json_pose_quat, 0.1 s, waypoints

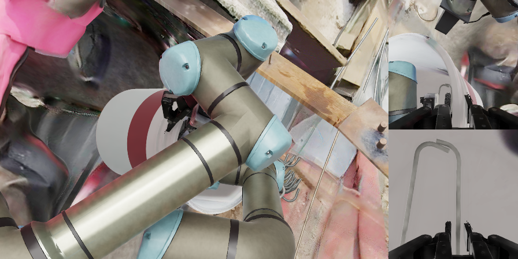R 520 340 73, -15 72 -68, -29 62 72, 20. L 466 193 380, -37 30 -88, -26 87 41, 21. Camera 189 -23 1242, 32 19 -93, 52 -85 0
{"right": {"position": [0.520, 0.340, 0.073], "rotation": [0.010, 0.167, -0.901, -0.400], "gripper": 0.020}, "left": {"position": [0.466, 0.193, 0.380], "rotation": [0.159, 0.170, -0.954, -0.187], "gripper": 0.021}}

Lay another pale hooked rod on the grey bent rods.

{"right": {"position": [0.521, 0.339, 0.074], "rotation": [0.007, 0.174, -0.900, -0.399], "gripper": 0.015}, "left": {"position": [0.465, 0.193, 0.380], "rotation": [0.160, 0.170, -0.956, -0.179], "gripper": 0.000}}
